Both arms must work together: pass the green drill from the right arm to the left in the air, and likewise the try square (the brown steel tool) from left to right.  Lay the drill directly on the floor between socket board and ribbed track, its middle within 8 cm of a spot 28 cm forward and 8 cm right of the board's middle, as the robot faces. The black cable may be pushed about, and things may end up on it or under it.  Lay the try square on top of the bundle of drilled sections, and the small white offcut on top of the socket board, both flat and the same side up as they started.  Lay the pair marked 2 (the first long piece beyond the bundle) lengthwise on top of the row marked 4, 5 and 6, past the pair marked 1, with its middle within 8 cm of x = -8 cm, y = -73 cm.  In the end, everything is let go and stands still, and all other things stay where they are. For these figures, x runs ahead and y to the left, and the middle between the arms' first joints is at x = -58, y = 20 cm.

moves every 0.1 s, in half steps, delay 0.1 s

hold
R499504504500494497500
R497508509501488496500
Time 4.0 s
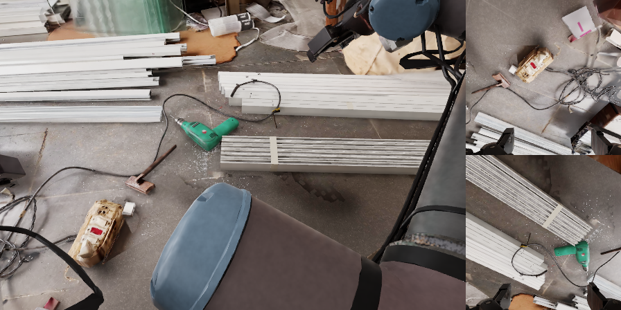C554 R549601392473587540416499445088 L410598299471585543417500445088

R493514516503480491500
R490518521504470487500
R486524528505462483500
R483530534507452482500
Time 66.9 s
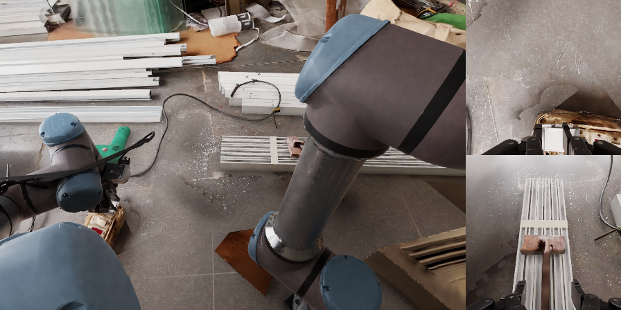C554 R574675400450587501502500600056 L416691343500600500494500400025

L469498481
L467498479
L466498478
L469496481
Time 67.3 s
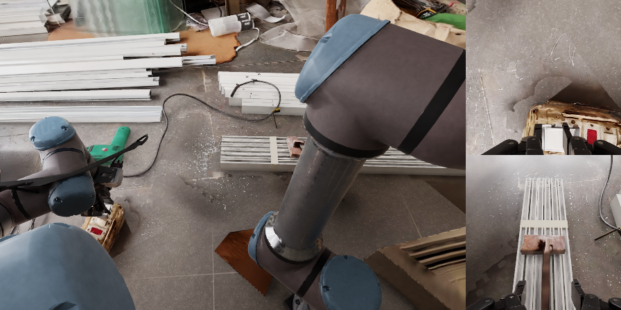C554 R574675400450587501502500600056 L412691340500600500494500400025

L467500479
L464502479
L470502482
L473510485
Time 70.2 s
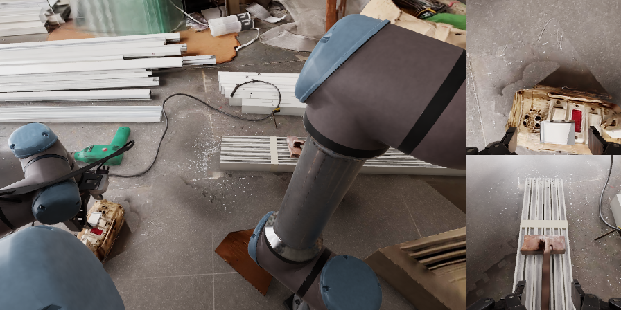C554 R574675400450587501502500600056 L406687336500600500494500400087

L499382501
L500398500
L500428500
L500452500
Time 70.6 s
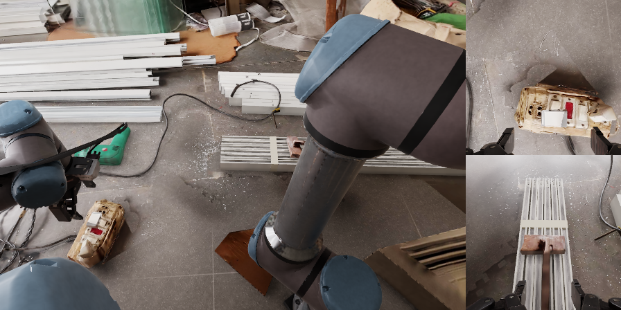C554 R574675400450587501502500600056 L406674336501600500494500400087

L500472500
L499484501
L499490501
L499494501
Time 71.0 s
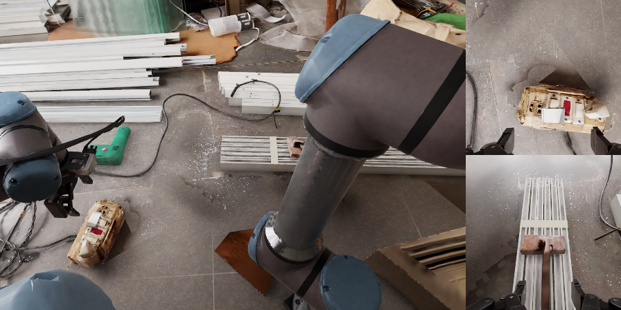C554 R574675400450587501502500600056 L406671336501600500494500400087

L499496501
hold
hold
hold
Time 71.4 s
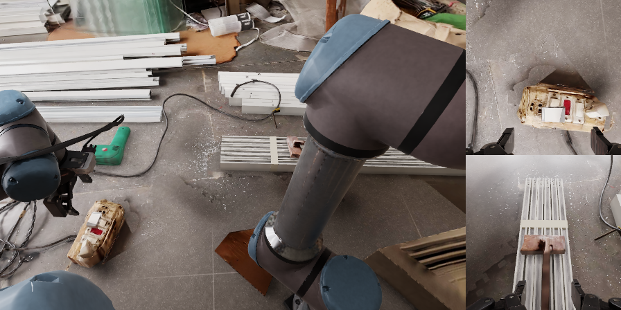C554 R574675400450587501502500600056 L406670337500600500494500400087

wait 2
R513502510501500499500
R543512536506502491500
R590526574513502481500
R644542616518504470500
R696556655526506459500
R666548631522506466500
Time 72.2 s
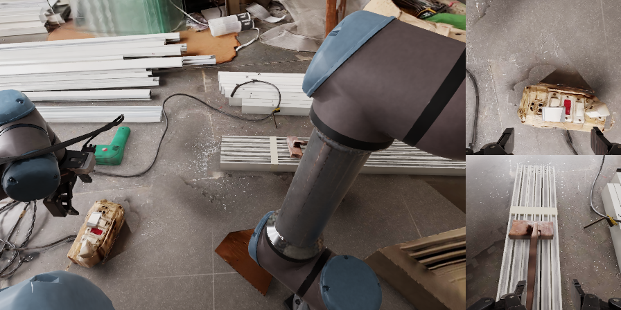C554 R585678410458590506502494600056 L406670337500600500494500400087

R694556648525508460500
R714560659528510454500
R675548627522508463500
R695554638525510460500
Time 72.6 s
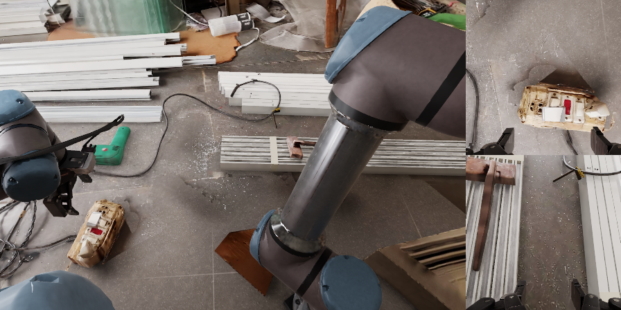C554 R609685428474595517504483598056 L406670337500600500494500400087

R701554638526512459500
R705556636528512457500
R690550621525512460500
R650540593521510467500
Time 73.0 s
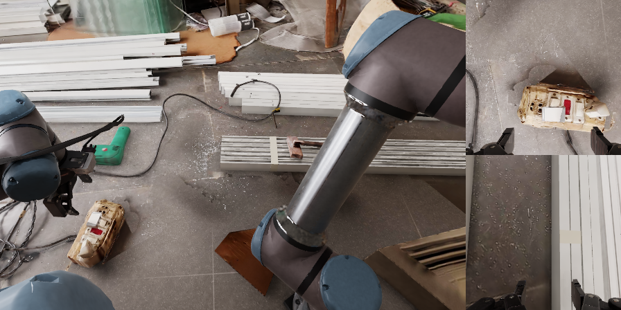C554 R632691444491595529504472596056 L406670337500600500494500400087

R600528561512508479500
R560518536507506487500
R531510519504504493500
R516506510
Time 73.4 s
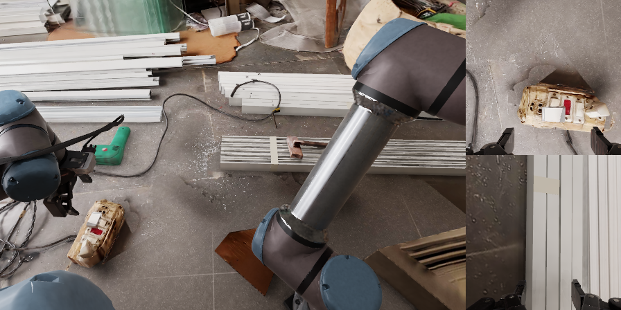C554 R644694451501594534504466594056 L406670337500600500494500400087

R509504503
R504504501
hold
hold
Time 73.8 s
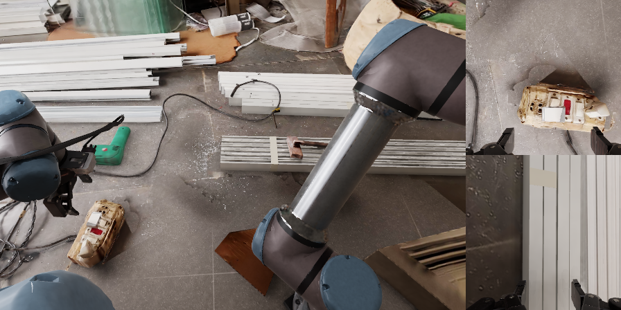C554 R645694452502594534505466594056 L406670337500600500494500400087

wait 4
R499504496
R499510493
R498514490
R500512492
R500514494500498500500
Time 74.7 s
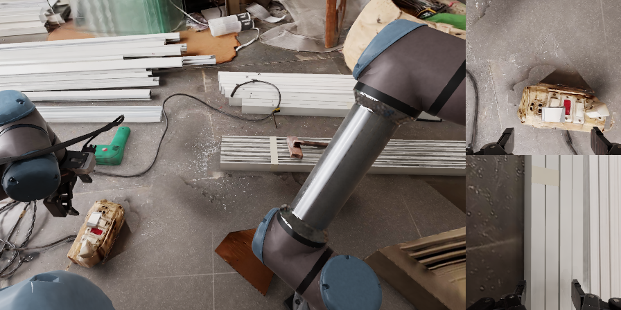C554 R645695451502594534505466594056 L406670337500600500494500400087

R500514494
R500516497
R500516497
R500514497
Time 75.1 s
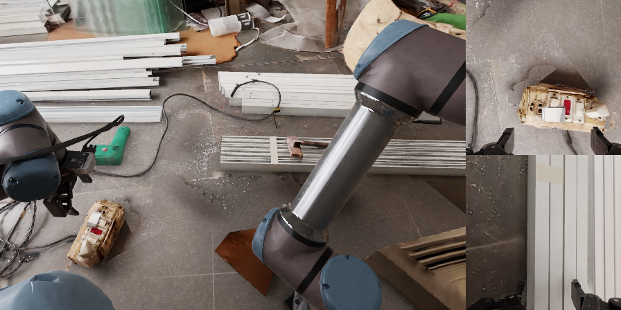C554 R645697450502594534504466594056 L406670337500600500494500400087

R499512499
R499512499
R499512499
R499512499
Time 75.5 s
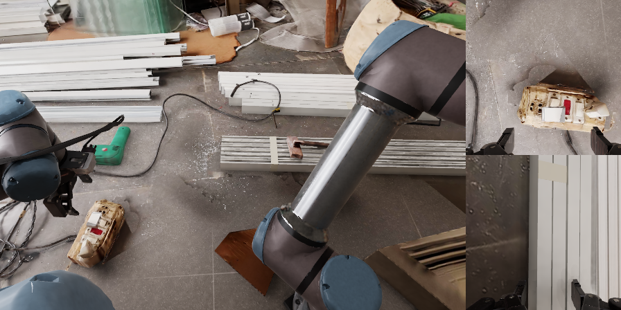C554 R645698450502594534504466594056 L406670337500600500494500400087

R500510500
R500510500
R500510500
R500508500
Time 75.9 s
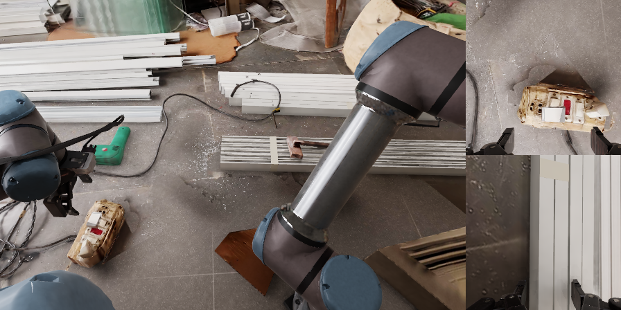C554 R645700450502594534504466594056 L406670337500600500494500400087

R499508499
R499508499
R497508500
R497508500
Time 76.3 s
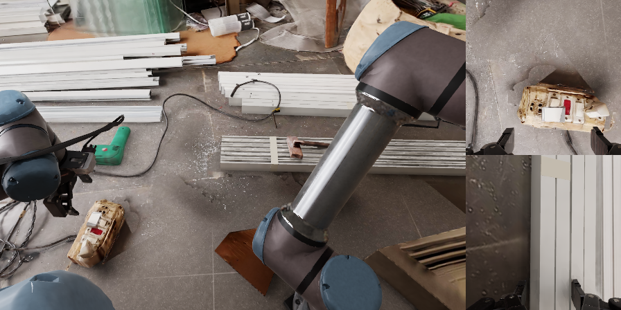C554 R645700450502594534504466594056 L406670337500600500494500400087

R499508501
R499508501
R499508501
R497508500
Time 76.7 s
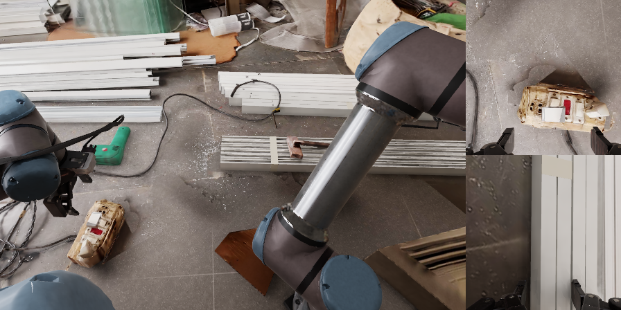C554 R645701450502594534504466594056 L406670337500600500494500400087

R499506499
R499506499
R497506497
R497506497
R497506497
R497506497
R497506497
R497506497
R497506494
R497506492
R497506489
R496504484
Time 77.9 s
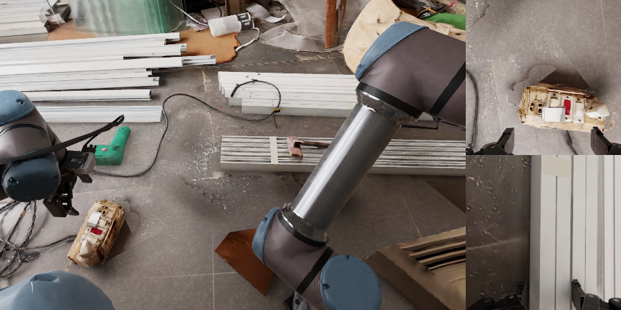C554 R645701450502594535504465594056 L406670337500600500494500400087

R496504482
R496504482
R496504484
R498502487
